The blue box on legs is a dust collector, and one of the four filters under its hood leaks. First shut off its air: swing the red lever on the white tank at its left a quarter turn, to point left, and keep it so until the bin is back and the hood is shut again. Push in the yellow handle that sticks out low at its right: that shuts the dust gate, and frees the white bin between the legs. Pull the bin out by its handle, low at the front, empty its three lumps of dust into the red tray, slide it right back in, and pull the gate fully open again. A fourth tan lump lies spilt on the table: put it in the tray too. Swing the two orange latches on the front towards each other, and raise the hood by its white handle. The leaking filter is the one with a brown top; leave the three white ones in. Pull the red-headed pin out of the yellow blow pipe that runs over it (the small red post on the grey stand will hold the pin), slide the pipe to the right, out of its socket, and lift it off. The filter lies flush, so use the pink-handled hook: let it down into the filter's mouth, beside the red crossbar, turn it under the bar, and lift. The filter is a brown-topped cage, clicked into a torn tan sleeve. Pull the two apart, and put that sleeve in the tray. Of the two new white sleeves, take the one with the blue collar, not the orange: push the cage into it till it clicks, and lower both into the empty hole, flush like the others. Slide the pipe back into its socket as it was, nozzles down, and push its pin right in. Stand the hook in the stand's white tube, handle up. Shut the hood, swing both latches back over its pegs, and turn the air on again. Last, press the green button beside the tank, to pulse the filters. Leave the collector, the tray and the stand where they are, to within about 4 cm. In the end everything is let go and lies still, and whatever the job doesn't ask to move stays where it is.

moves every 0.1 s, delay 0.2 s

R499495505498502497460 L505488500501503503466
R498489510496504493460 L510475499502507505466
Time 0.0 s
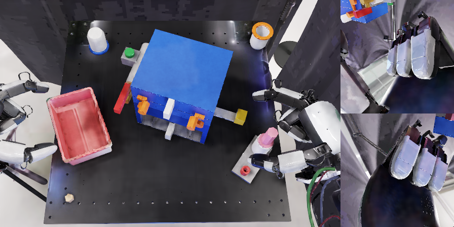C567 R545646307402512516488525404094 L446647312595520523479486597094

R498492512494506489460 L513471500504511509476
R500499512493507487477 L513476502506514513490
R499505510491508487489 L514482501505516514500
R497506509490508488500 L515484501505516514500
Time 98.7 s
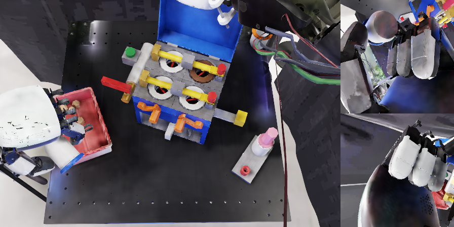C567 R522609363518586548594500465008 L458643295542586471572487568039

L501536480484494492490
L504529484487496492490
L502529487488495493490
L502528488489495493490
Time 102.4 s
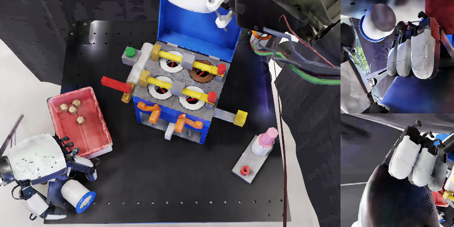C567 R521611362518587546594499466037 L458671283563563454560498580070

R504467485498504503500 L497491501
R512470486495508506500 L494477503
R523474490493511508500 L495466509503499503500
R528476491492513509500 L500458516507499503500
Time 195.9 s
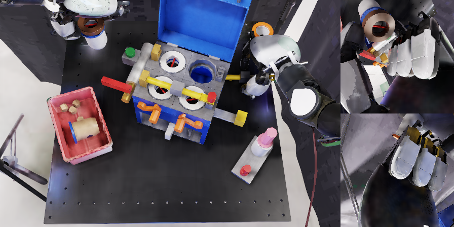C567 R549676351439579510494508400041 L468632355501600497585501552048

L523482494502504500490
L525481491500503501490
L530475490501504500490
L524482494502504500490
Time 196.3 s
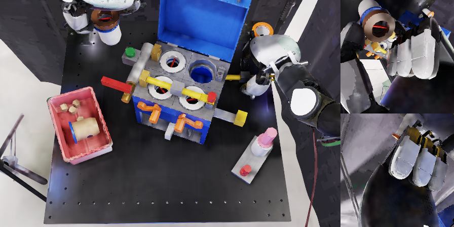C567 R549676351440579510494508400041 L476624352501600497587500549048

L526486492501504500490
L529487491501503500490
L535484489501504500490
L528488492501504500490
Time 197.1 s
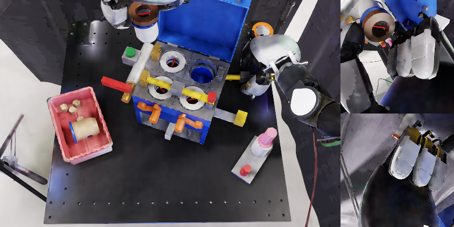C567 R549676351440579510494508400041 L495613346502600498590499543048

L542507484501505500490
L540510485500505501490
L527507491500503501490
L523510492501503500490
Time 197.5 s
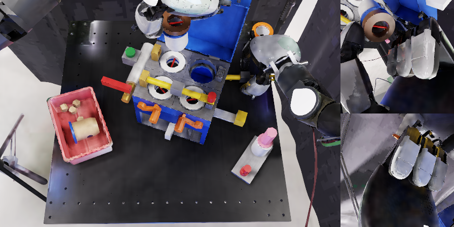C567 R549676351440579510494508400041 L508614341503600498592498539048

L521513493
L520514493500502500490
L518513493
L512508495
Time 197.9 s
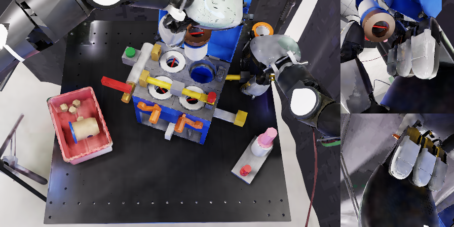C567 R549676351440579510494508400041 L516617338503600499593498537048

L506508498
L502510499
L502510500
L501510500
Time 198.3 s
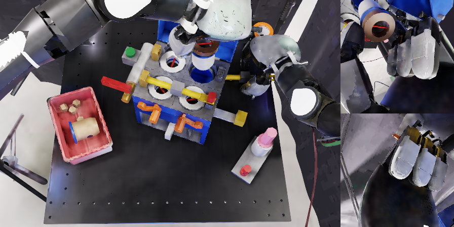C567 R549676351440579510494508400041 L520621337502600498594499535048

L501510500
L501511499
L500510500
L500507500
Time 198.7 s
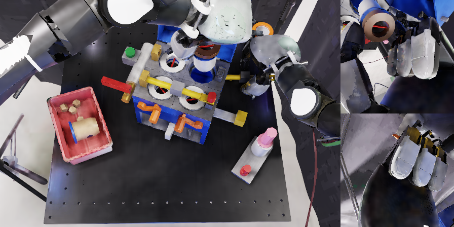C567 R549676351440579510494508400041 L520623337502600498594498535048

L500503500
hold
hold
hold
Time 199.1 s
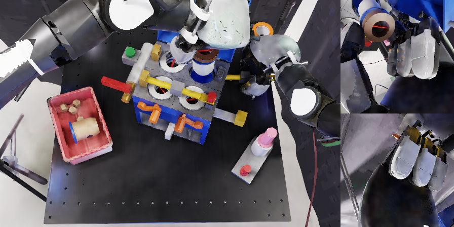C567 R549676351440579510494508400041 L520626336502600498594499535048

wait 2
L502503500501501500490
L504505500
L504504499
L503504499
L502502500
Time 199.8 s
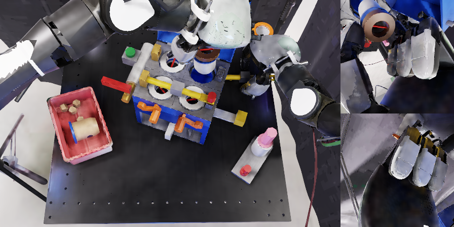C567 R549676351440579510494508400041 L520626337503600499594498535048

L502501500
L501504500
L500506500
L500506500
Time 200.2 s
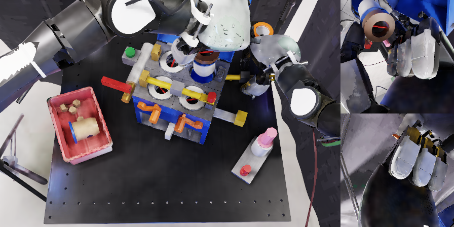C567 R549676351440579510494508400041 L521628337502600499594498535048

L499507500
L500507500
L500507500
L500507500
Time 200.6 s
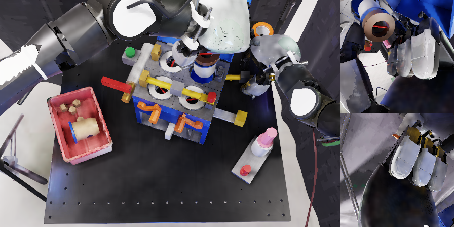C567 R549676351440579510494508400041 L521629337502600499594498534048

L500508499
L500507500
L500507500
L500507500
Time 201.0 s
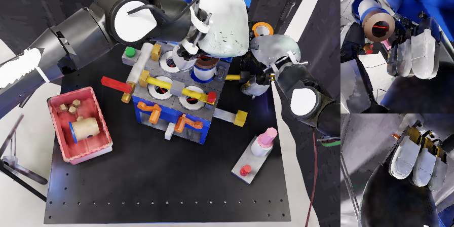C567 R549676351440579510494508400041 L521632337502600499594498534048

L500507500
L500507500
L500508500
L500507500
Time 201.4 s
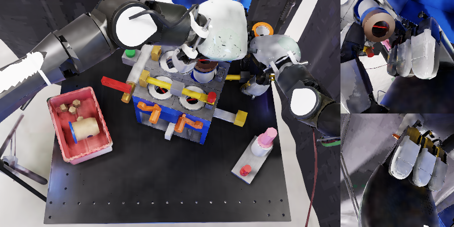C567 R549676351440579510494508400041 L521634337502600499594498534048

L500507500500499500490
L500507501
L500507501
L500507500
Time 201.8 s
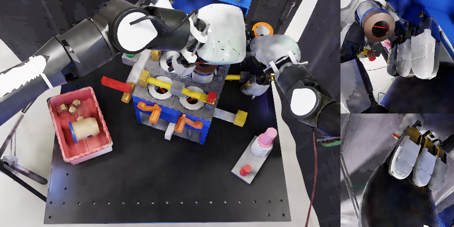C567 R549676351440579510494508400041 L521637337502600500594498535048

L501507500
L502507500
L501507499
L501508499
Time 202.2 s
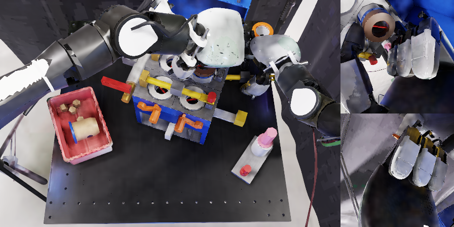C567 R549676351440579510494508400041 L521640337502600500594498535048

L501507500
L500504500
L500504500
L500500500
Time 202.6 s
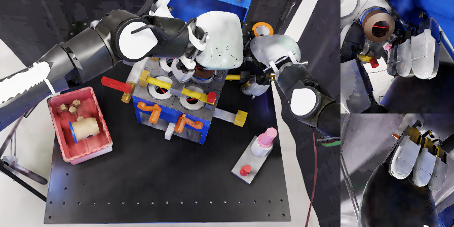C567 R549676351440579510494508400041 L521641337503600500594498535048

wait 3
L500501498
L499501496
L499500498
L499500499
hold
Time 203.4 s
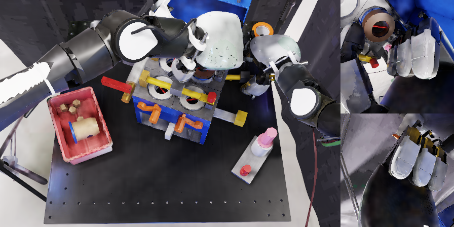C567 R549676351440579510494508400041 L521641337502600501594498535048

hold
R500500500500500500461 L499500499500500500516
R500501500499500500461 L499500499500500500516
R499500500499500500475 L500500499500500500514
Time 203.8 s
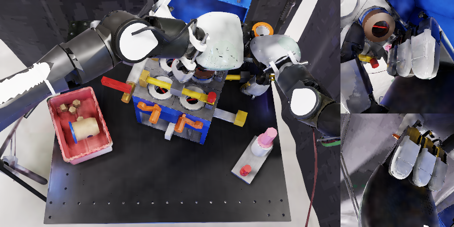C567 R549676351440579510494508400034 L521641337502600501594498535048

R500500500500500500487 L500500499500500500508
R499500500500500500487 L499488497500500500506
R500500500500499500487 L498475496500500500505
R499488499 L490470494499500500505
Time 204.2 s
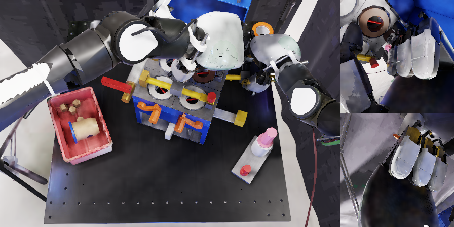C567 R549676351440579510494508400016 L521641337503600501594497535053

R500477499 L484468494499500499505
R504468498501503501490 L470479496498499499500
R512466497503506501490 L461491496497498499500
R514470496503507501490 L461497497497497499500
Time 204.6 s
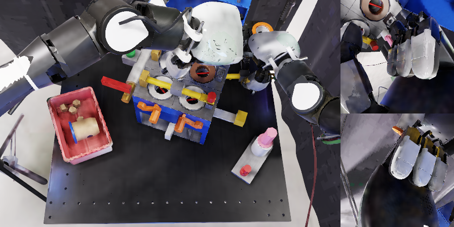C567 R548671351441580508496507400016 L517631333503600497594498535053

R519471493504510499490 L461498497496497499500
R522471489504512497490 L460498496496497498500
R522474488504512498490 L463498496496497498500
R514471484502512500490 L462497497496497498500
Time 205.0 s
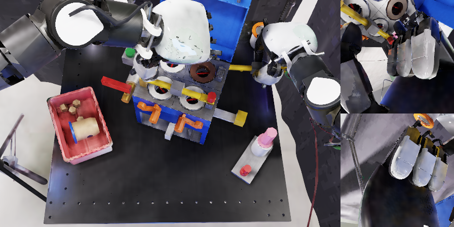C567 R554661349445582517488512402016 L504630331504600492593499536054

R509468480501512499490 L462497497496497499500
R502468479501511502490 L463497496496497499500
R496470478500509503490 L462497497497497498500
R493471477499508502490 L462497497496497498500
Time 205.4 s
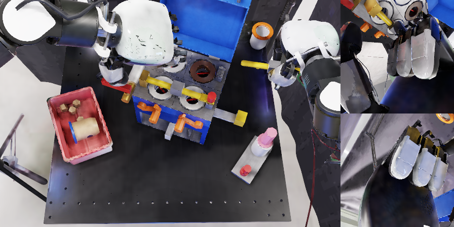C567 R558650342451583527474515405016 L491630328506599486592500539054

R490473479498507503490 L463498497496496498500
R492482486499504503490 L475498499498497499500
R494486489499503503490 L487499501
R496487489498503501490 L496499502
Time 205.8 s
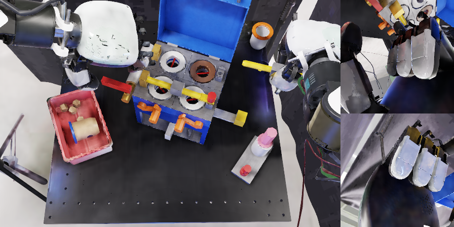C567 R555640335452583530466513407016 L479629326508598481591501541054

R494486489498502502490 L500499502
R494488491498501502490 L500499502
R496491493 L500499502
R497493494499502501490 L500499502
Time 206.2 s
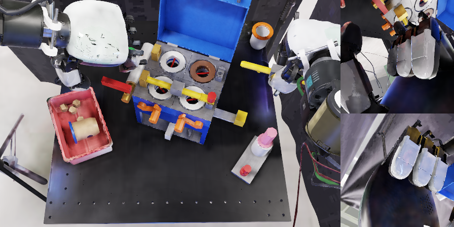C567 R553635331452583528463510408016 L476629326509598480591501542054

R497494495
R497494495499501501490
R497494495
R497494495499501501490
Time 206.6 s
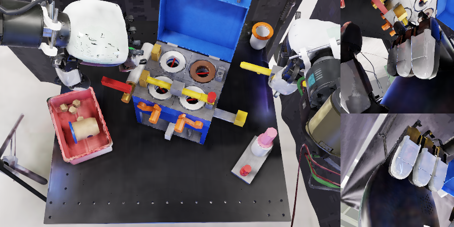C567 R553633329452583528462509408016 L476629326509598481591500542054

R498496497
R499498499
hold
hold
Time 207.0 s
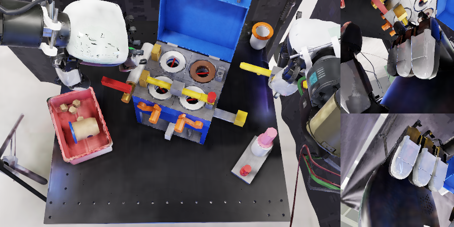C567 R552631327451583527461507408016 L476629326509598481591500542054

R484499500
R469499500
R461498501501498500490
R459500505501497500490
R461502509
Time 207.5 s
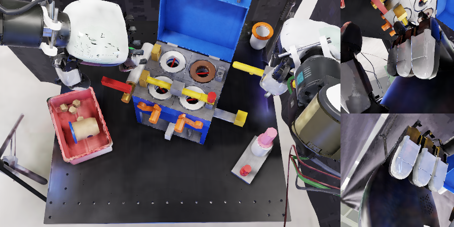C567 R546631327451583528459507409016 L476629326509598481591500542054

R468502509
R467501510
R467501512
R467501512
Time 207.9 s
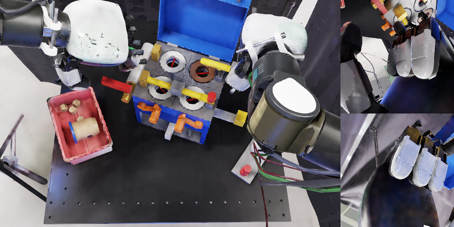C567 R533631330451582528461507408016 L476629326509598481591500542054

R472505511
R479508509
R486509508
R489507507
